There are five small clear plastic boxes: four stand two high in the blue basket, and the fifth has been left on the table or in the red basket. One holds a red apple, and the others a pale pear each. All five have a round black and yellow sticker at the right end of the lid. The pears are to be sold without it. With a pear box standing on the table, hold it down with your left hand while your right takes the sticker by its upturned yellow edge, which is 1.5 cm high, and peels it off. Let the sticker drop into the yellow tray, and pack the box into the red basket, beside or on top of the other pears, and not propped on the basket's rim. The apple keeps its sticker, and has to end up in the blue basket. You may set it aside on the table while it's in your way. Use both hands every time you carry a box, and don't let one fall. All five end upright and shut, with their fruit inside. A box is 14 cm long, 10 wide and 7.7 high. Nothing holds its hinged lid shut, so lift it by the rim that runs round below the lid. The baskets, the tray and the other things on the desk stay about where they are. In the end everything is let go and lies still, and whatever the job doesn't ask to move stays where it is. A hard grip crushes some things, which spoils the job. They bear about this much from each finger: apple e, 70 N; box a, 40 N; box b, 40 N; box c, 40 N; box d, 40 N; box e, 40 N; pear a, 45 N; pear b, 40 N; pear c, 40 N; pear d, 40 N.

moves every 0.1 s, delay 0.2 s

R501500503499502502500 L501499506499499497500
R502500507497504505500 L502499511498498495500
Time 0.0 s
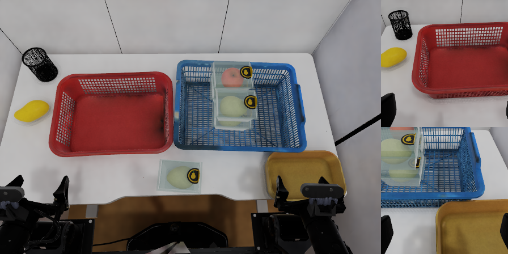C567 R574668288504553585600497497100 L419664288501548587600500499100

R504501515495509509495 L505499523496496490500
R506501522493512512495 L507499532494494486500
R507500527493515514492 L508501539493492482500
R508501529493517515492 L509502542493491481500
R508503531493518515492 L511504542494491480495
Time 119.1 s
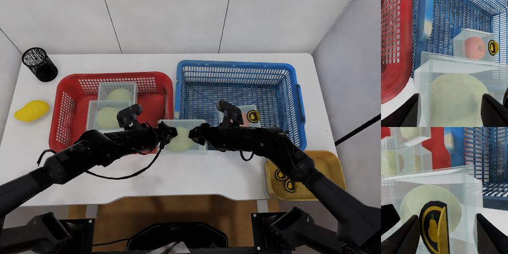C567 R510677317439573531576565498049 L490678320558570542576435503053

R477520480502502502500 L488519476504501499500
R481518487503502502500 L491517483505502498500
R483522492504502502500 L493520488505501498500
R482527495505502502500 L492526491506501498500
R484525500506502502500 L494523495506500498500
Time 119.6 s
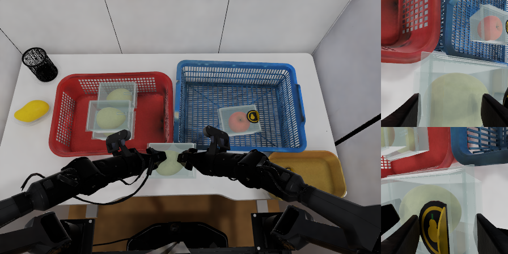C567 R503685303440574529577564495050 L483687306558571540576435504053

R488528505505502503500 L497527500506500498500
R491533509505502503500 L499531503505500498500
R493531510504501502500 L501529505504500498500
R495533511503502502500 L502531506504500498500
R497536512503502502500 L502535507503500498500
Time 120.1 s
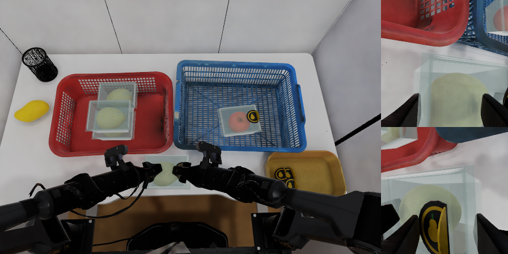C567 R500698299440574530577564497050 L480700302558570541576435503053

R497527512503502503500 L502526508504501498500
R498523512503501503500 L501521508504501498500
R499522512502501503500 L500520507504500498500
R500516512502501503500 L499515507504500498500
R501509511503500502500 L497508508504500498500
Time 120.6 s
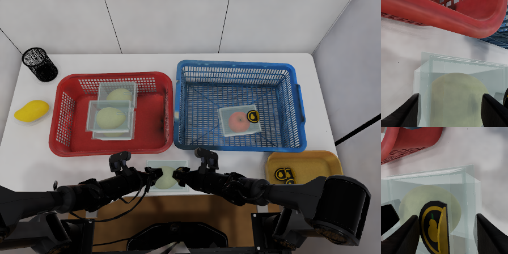C567 R500711299440574531577564497050 L480713302558571541576436503053

R503505510 L495503506502500498506
R504504509 L494503504
R505504507501499500514 L493503503500500499514
R507503506501500500509 L491502503500500500506
R511503505500501500517 L489501503499498500510
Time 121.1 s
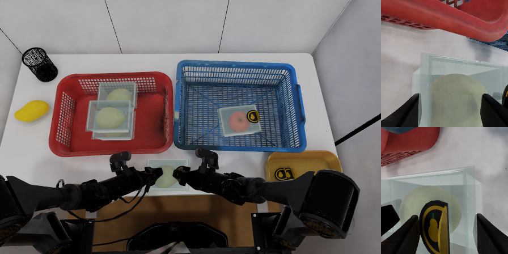C567 R499713301438572532576565499054 L480714303560568543575434499059

R515503505499502500512 L485502503497496500508
R520499503499503500513 L484502502496495501500
R524496501499503499508 L483502501496495501500
R521487501500504498500 L484504500495495502500
R517484501500504497500 L485507499495496502500
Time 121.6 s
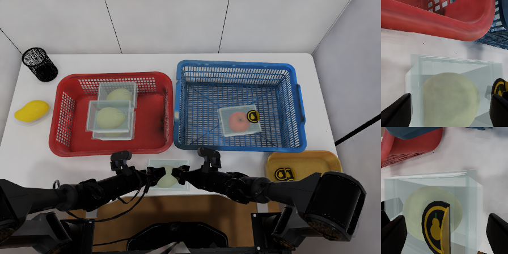C567 R502710301437570533574567500077 L480711303562566543574433494070

R513484502500504496500 L486509499495495502500
R509488503499504497500 L487509500496495502500
R506491503498502494495 L487508500495495502500
R505493502497501491495 L488508499495495502500
R505494502496500490492 L488509499495495502500
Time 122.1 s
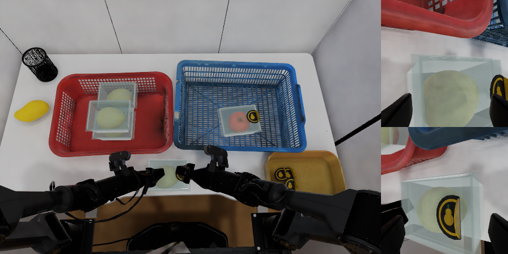C567 R505702300439571535576565499076 L480711302562567541575434494070

R506498503497501491495 L489509499495495502500
R506501502498501487492 L489509499495495502500
R506501502498502483492 L489509498495495503500
R507502504499503485492 L488509499495495503500
R509507504498502482492 L488510500495495503500
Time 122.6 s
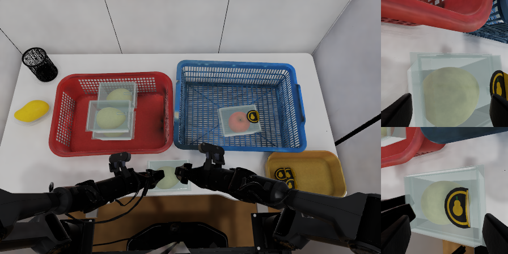C567 R503698298446579530582557499065 L480711301562568540575435494070

R509511503497502479492 L488510501495494502500
R509511503497502480492 L488510501495494502500
R510511505498502483492 L488510502496494502500
R511510507499503488492 L488510502496494502500
R510510509500503492495 L488509503496494502500
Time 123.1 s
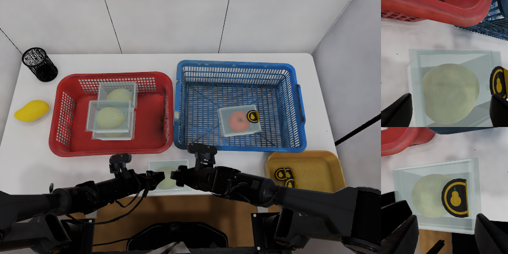C567 R503697296463589527592539499050 L480710300561568539576435494070

R509509510501503495500 L488510503496495502500
R508508510501503496500 L489509502496495502500
R508508510501503496500 L490508500496496502500
R508508510501503496500 L493507499498498502500
R507507508501502497500 L496505499
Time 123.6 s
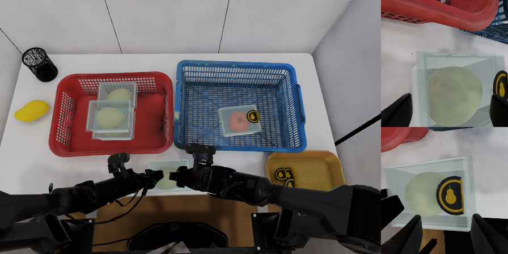C567 R504698296467591526594534499045 L479711300560569540576435498070

R506505506500502498500 L498503499
R504503504
R503502501
R502502500
R501501499
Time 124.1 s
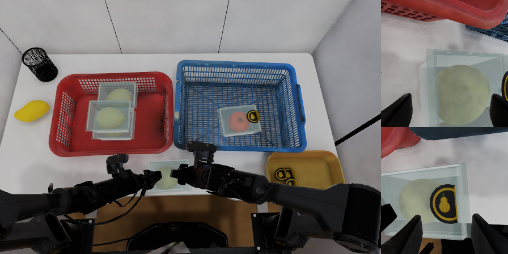C567 R505699298470591528595532498045 L477712300559570540577436499070

R501501499
hold
hold
R501504501500498499495 L503501500499500499500
R500508504500497500495 L505501501498499499500
R499516507500494500483 L510504502496497497495
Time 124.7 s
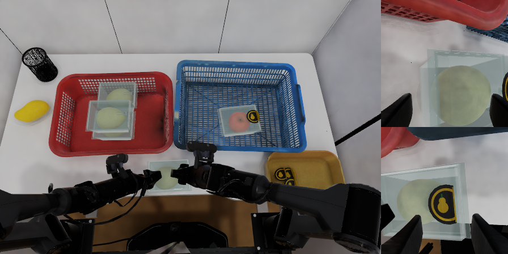C567 R505699298471592528595531498044 L477713300558571540577437500070

R496521509500492502485 L516505504495496495495
R493520507500493502489 L515505504497497495500
R492516504501496503495 L512506503499499496500
R492509502501499503500 L507505501
R493504502501500503500 L504504500
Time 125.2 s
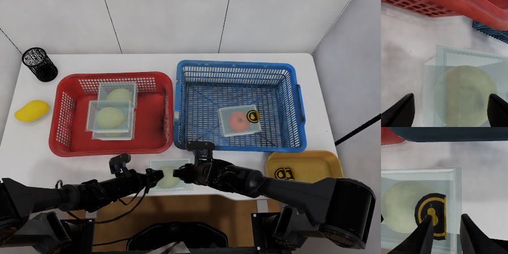C567 R506708301471593524596528506023 L480716301559571539575434507065

R494501502501500503489 L502504498
R495499501501500503489 L501504498
R494498501501500503482 L501504498
R493498501501500503485 L501504498
R491498501501499504492 L501504498
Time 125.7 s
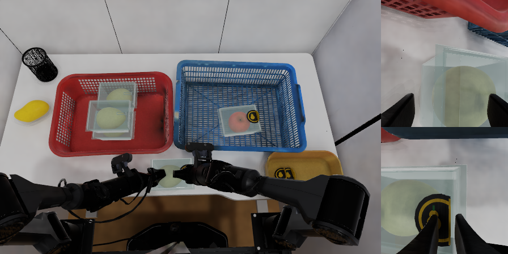C567 R507710301472593525596528505012 L481716302560569540574433506065

R492500499500499503500 L500504497
R492500500 L500504498
R492500500500500503500 L500504498
R492499500 L500504498
R493499500 L500504498
R493496500 L500504498
R494493500 L500504498
R495487500 L500504498
R496481500 L500504498
R497478500 L500504498
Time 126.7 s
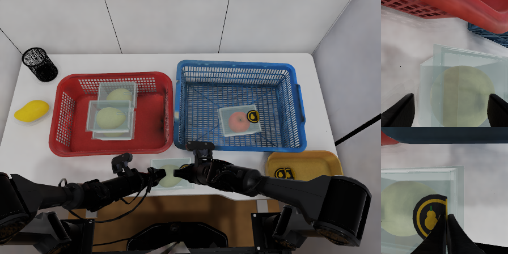C567 R507709301471592525596528506001 L481716302560569540574433507065

R497479500501500503500 L499504497
R497480501501499503500 L498503497
R500483500 L498503497
R502483500 L499503498
R502483500 L499502498
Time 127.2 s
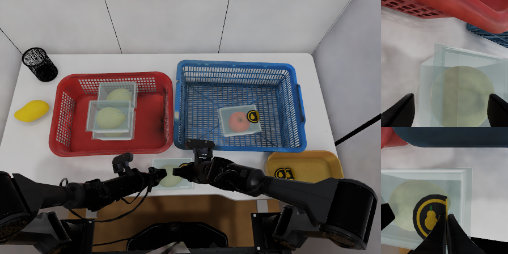C567 R506705301470592524595530506001 L482716302560569540573432506065

R502483500 L499502498
R502484501 L498502498
R502487501 L498502498
R502490501 L499502498
R501491501 L499502498
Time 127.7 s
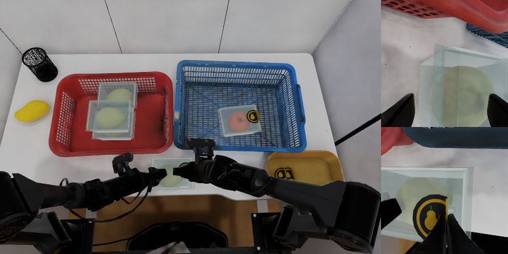C567 R506701301469592524595530507001 L482716302560569540573432507065

R501491501 L499502498
R501491501 L498502498
R501491501 L499502498
R501493501 L499502498
R501496501 L498502498
R500498500 L499502498
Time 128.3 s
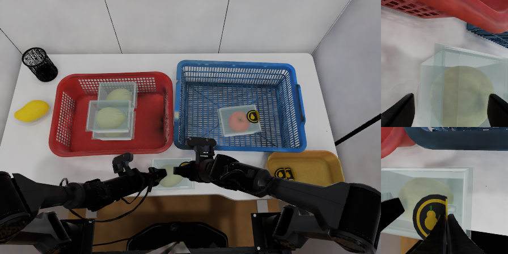C567 R506700301469592524595530507001 L482716302560569540573432507065

L499502498
L499502498
L499502498
L499502498
R510500499500500499506 L499502498
R519500499 L499502498
R533502497498500497500 L499502498
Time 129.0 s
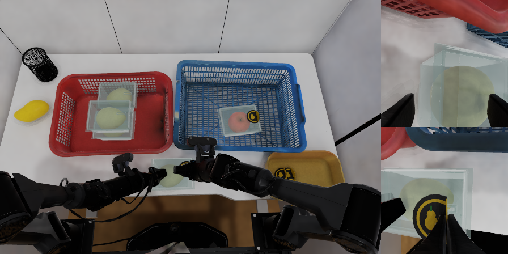C567 R507699301469592525595531506001 L482716302560569540573432507065

R542505495496500496500 L499502498
R546506494496500496500 L499502498
R546506494496499496500 L499502498
R546506494496499495500 L498502498
R546505494496498495500 L499502498
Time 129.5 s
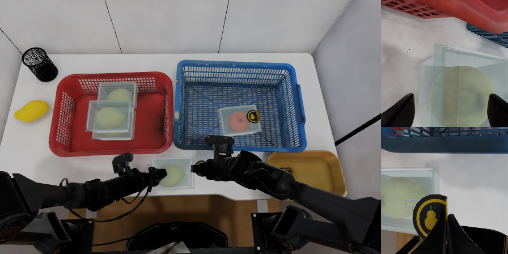C567 R522698301471593523596529505001 L482716302560569540573432507065

R535505494497499496500 L499502498
R535505493496498497500 L499502498
R538505494496499497500 L499502498
R543505493496498496500 L499502498
R534506492496498497500 L499502498
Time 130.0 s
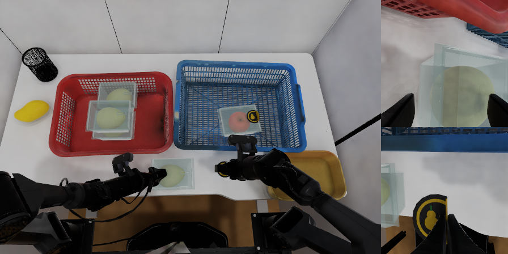C567 R537698301475595520597525504001 L482716302560569540573432507065

R534507492496498497500 L499502498
R537508493496499497500 L499502498
R542508492496499497500 L499502498
R533507492496498497500 L498502498
R532509492496497498500 L499502498
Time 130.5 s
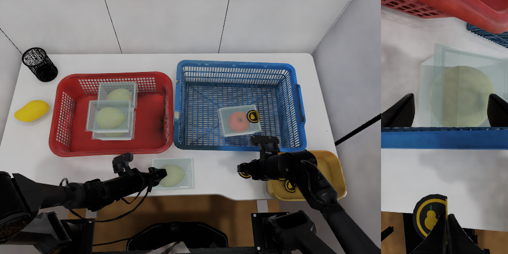C567 R555699300479596516598521502001 L482716302560569540573432507065

R535511493495498498500 L499502498
R539513492495498497500 L499502498
R529512492496498498500 L499502498
R529515492495498499500 L499502498
R533518492494498499500 L499502498
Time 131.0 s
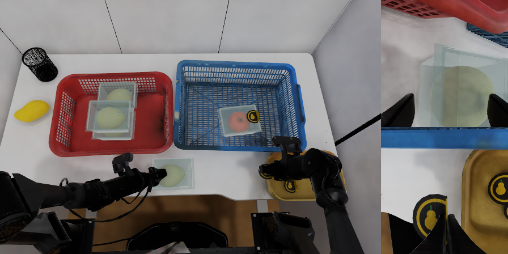C567 R568700300483597516599517503001 L482716302560569540573432507065

R538520492494499498500 L499502498
R526515494495499499500 L499502498
R528516496497498498500 L499502498
R533518497497498497500 L499502498
R531516498498498496500 L499502498
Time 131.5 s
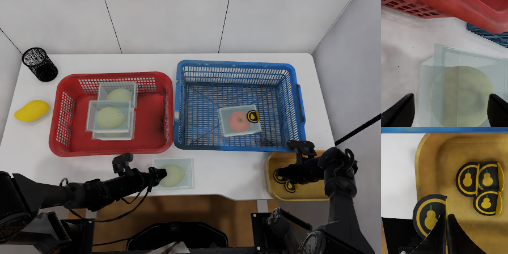C567 R580706297483598509599517502001 L482716302560569540573432507065

R521512499498499497500 L500497500
R512509499 L502493502500502501500
R507508499499499499533 L503490503
R505508499499499499533 L504488505501503500500
R498504499499499499528 L504488505502502500500
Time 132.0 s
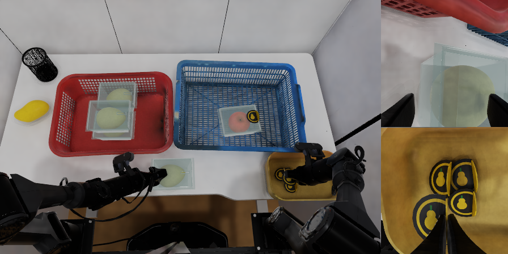C567 R588710297485599507599515502007 L482716302559571538575434507065

R492500499499500500511 L504490505
R478496500500500501509 L504491504502500499506
R466494500501501502505 L505491504502500498506
R457493499501501503500 L506490505503500498500
R467497497500502503500 L506490505503500497500
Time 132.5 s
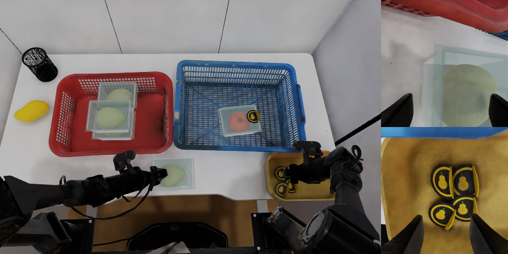C567 R586709299487599509599513504043 L481716302557574536578437507069

R466498497500503504506 L506491504503500497500
R462498498500502504506 L506491504503500497500
R456497499501502504500 L506492504503500497500
R465498498500503503500 L506492504502500497500
R465499499501503503505 L506493504502499497500
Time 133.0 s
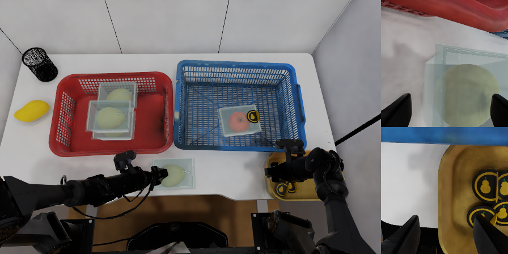C567 R571706300485598513599515504049 L482716302556575536579438506071

R462500500503503504505 L506494505502499497500
R458501502504503504500 L507494505502499497500
R468501502504503503500 L506495505501499497500
R468502503505503504505 L506496504501499497500
R465503504506502504505 L505497503
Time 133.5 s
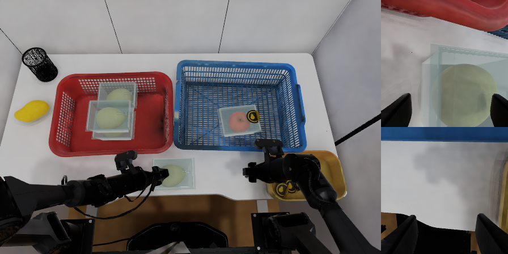C567 R554704299479597516598521503053 L482715302556574536579438505071

R459503504507502506500 L505498503
R472503504505503504500 L505498503
R472505504505503506505 L505498504501499497495
R467507503506502507505 L506497504501499497495
R463507503506502509500 L506497504501499497500
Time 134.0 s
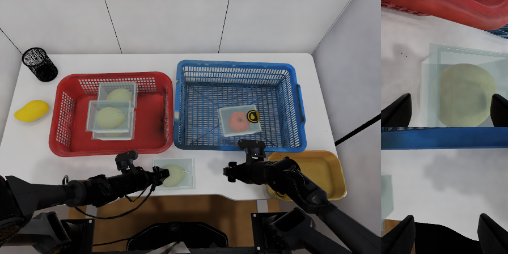C567 R540702301471593525596529503059 L483716302556575536579439505070

R460507505507503513500 L505498504
R458507505508503516500 L504498503
R468506503506502513500 L504498503
R468506503505503515506 L504498503
R465507503505502518506 L503498503
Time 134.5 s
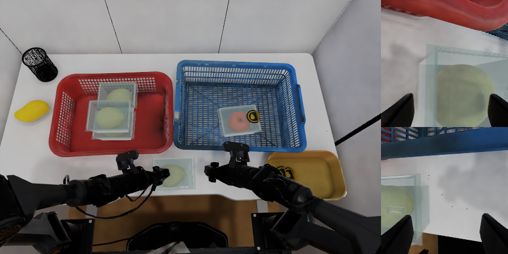C567 R523704302457583534589546502062 L483716302557574536578438505066

R462513502504501519505 L503498502
R461516501501501518500 L502498502
R464520498499498512500 L501500501
R466523497498496506500 L500502500
R473519497499497503495 L500504500
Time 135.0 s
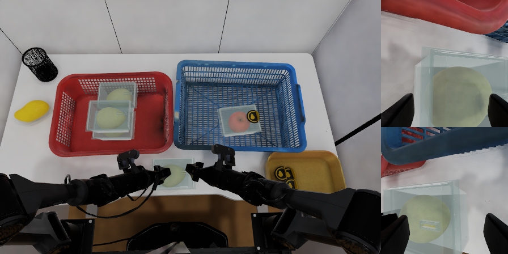C567 R510708304442572539578563501069 L484715303558573537577437505066

R476513498500498502495 L499505500
R484507499501499502494 L499504499
R491504500 L498503499
R495502499 L497503498
R496502499 L497503498
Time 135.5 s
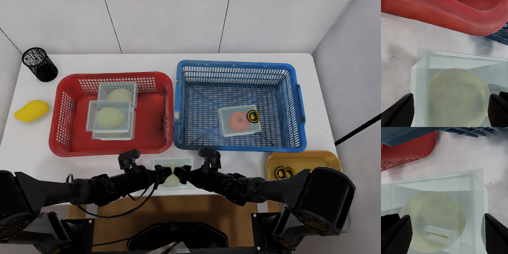C567 R501714303439570536576565501063 L485716303558572538576435505066

R497502499501498500495 L499502498500501502495
R497501498501498500495 L502501498500501502495
R497501498500499500495 L502501498500501502492
R498500499500499500506 L502501498500501501495
R497500499 L502501498499501501495
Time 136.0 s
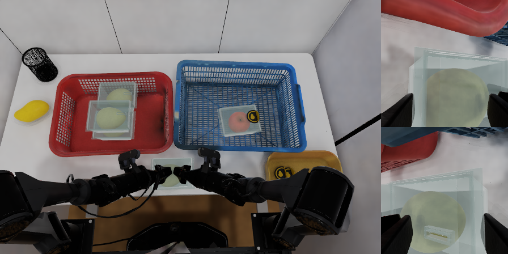C567 R501714303439570536576565501063 L485716303558572538576436505065

R497499499 L503500498499501501506
R498491499 L502492498
R498483498 L502483498
R500477498 L501478498
R500473500501499501506 L502474500501501499506
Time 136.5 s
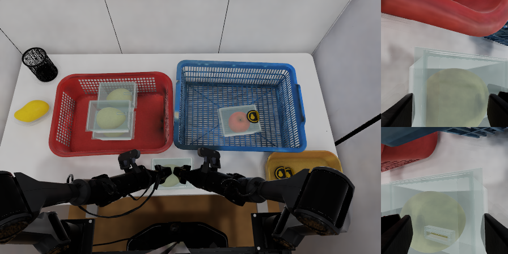C567 R501714303439571536576565501062 L485715303557573538577437506064

R500479502 L504478502
R500486503501500502506 L505484502502501497506
R499490503 L506488503502501497500
R498490503502500503506 L506489503502501497506
R498489504502501503500 L506489504503501497500
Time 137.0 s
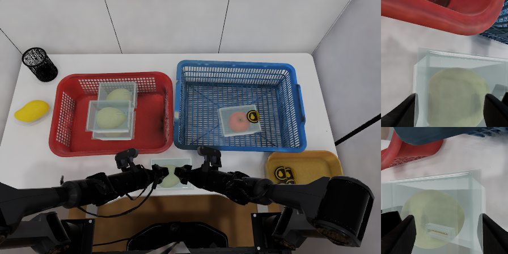C567 R502710301440572534577563502056 L484711302555575536579439507058

R497489504503501504506 L506489504503501497500
R497490504503500504500 L506490504503501498500
R496492504502500503500 L505492503502501498500
R496493503502501503500 L505494503
R496494502 L504495502501500498506
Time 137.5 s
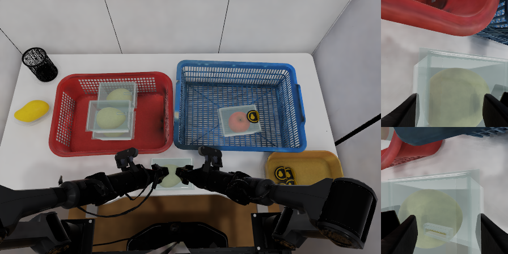C567 R502709302440572534577563502054 L484710302556575536579438506056

R496495502 L504496501
R496496501 L504497500
R496497501 L504497500
R496497501 L503497500
R496497501 L503498500
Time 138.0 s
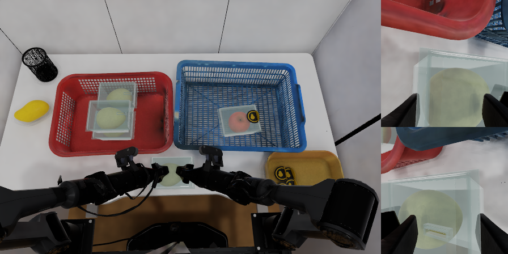C567 R503708302440572535577564502053 L484709303556574537578438506056

R496497501 L503498500
R496497501 L503498500
R496497501 L503498500
R496497501 L503498500
R496497501 L503498500
R496497501 L503498500
R496489501 L503490500
R496481501 L503481500
R496465500 L502466500
R495453500 L501454499
R493447503 L499449503
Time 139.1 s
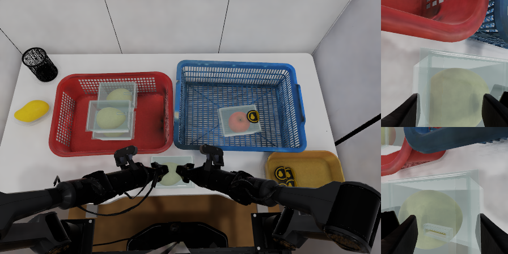C567 R503705302439571536576565502053 L484706303556574537578438506055

R491446507 L497448506
R488451516 L494453514
R485455523 L491457521
R481465528 L488467526
R478474530 L486476528
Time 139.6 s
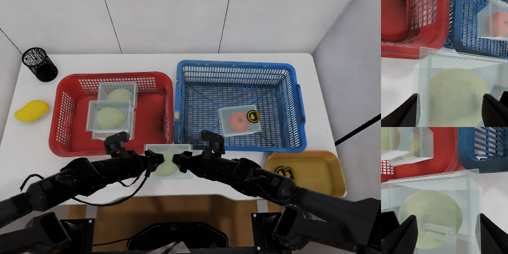C567 R500685306439570537576565502053 L481686307556574538578438505055

R480484524498498500506 L488487522497501499500
R480490524497498500500 L488493522496501499500
R479495527497498499500 L488497524495501499506
R479497527497499499500 L488499524494502499500
R478497527496499499500 L487500525493502499500
